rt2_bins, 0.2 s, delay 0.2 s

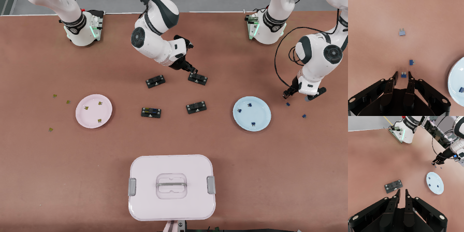R 315 94 148, -13 60 -79, 68 63 37, 19. L 381 584 19, -1 2 -100, 49 -87 -2, 35. Camera 869 28 1034, -35 -3 -94, -1 100 -2

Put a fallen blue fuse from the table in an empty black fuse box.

0 128 128 128 128 128 128 202 128 128 127 128 128 128 155
